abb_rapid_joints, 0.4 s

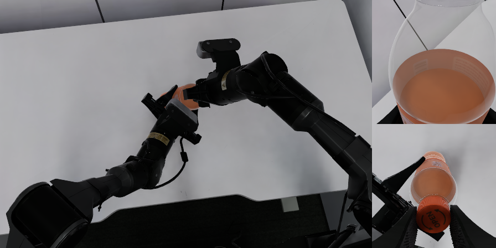R joints 35 98 -88 5 59 27, 344 -58 255, 33 34 -88, 14 -94 -30, 30. L joints -48 111 -50 -25 -43 45, 384 -19 153, 82 -49 -30, -57 -68 -46, 60. Camera 24 22 953, 35 -4 -94, -13 -99 0
T_ROB_R: MoveAbsJ [34.6,97.7,-88.1,5.1,59.3,27.1], vmax, fine, tool0;
T_ROB_R: g_MoveTo 29.6;
T_ROB_L: MoveAbsJ [-48.3,110.8,-50.3,-25.3,-42.6,44.9], vmax, fine, tool0;
T_ROB_L: g_MoveTo 60.1;

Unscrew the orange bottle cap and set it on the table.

T_ROB_R: MoveAbsJ [35.3,96.7,-87.6,2.9,58.7,-31.2], vmax, fine, tool0;
T_ROB_R: g_MoveTo 15.2;
T_ROB_L: MoveAbsJ [-48.1,110.6,-50.2,-24.8,-42.4,45.1], vmax, fine, tool0;
T_ROB_L: g_MoveTo 19.4;
